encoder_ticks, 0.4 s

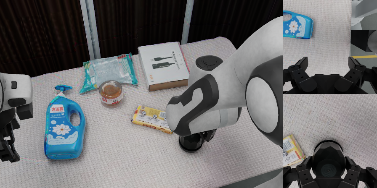R joints -10 -2 10 -161 1 159 15, 372 -247 69, 0 0 -100, -86 -50 0, 67. L joints 0 -40 0 -153 -1 111 44, 324 247 296, -3 -1 -100, -100 -1 3, 85. Camera -111 45 949, 61 -15 -78, -24 -97 0
1937,2022,2167,214,2059,3857,2213,67,2053,1591,2044,304,2038,3314,2554,85

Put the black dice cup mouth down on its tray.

1936,2041,2167,214,2050,3874,2220,27,2053,1591,2044,304,2038,3314,2554,85
